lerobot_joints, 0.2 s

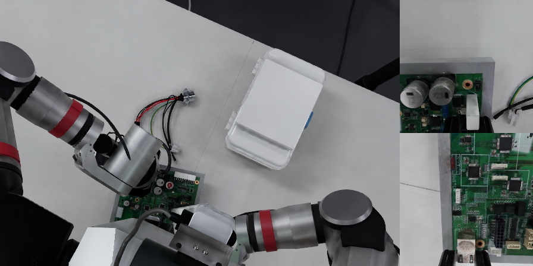R joints -70 -19 104 -110 141 -72 110, 86 20 80, -2 9 -100, 98 20 0, 16. L joints -65 54 -99 -120 -144 -63 70, 172 163 78, 1 0 -100, 98 20 1, 13. Camera 146 16 1166, 14 6 -99, 41 -91 0
{"right_j1.pos": -70.4, "right_j2.pos": -18.6, "right_j3.pos": 103.7, "right_j4.pos": -110.2, "right_j5.pos": 141.1, "right_j6.pos": -71.8, "right_j7.pos": 110.2, "right_grip.pos": 18, "left_j1.pos": -64.9, "left_j2.pos": 53.8, "left_j3.pos": -98.6, "left_j4.pos": -119.6, "left_j5.pos": -143.7, "left_j6.pos": -62.7, "left_j7.pos": 70.1, "left_grip.pos": 14}

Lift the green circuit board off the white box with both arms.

{"right_j1.pos": -67.6, "right_j2.pos": -17.0, "right_j3.pos": 104.1, "right_j4.pos": -107.4, "right_j5.pos": 143.1, "right_j6.pos": -72.3, "right_j7.pos": 113.1, "right_grip.pos": 0, "left_j1.pos": -64.8, "left_j2.pos": 51.9, "left_j3.pos": -99.4, "left_j4.pos": -116.4, "left_j5.pos": -143.4, "left_j6.pos": -61.1, "left_j7.pos": 73.8, "left_grip.pos": 0}
